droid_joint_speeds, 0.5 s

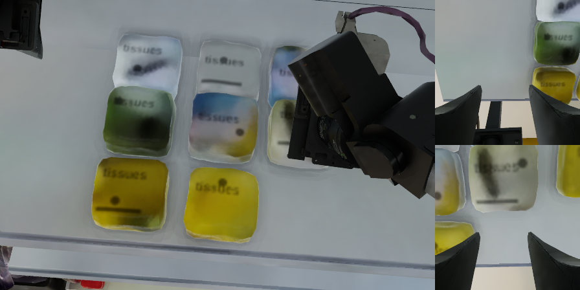R joints 39 81 61 -44 21 40, 267 -149 136, 54 -3 -84, -10 -99 -3, 55. L joints -14 93 98 -70 -5 -9, 336 236 242, 44 -2 -90, -6 -100 0, 55. Camera 18 9 705, 39 -3 -92, 2 -100 4

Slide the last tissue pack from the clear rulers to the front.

[-0.51, -0.15, -0.26, 0.35, -0.20, -0.50, 0.36, 0.00, 0.00, 0.00, 0.00, 0.00, 0.00, 0.36]
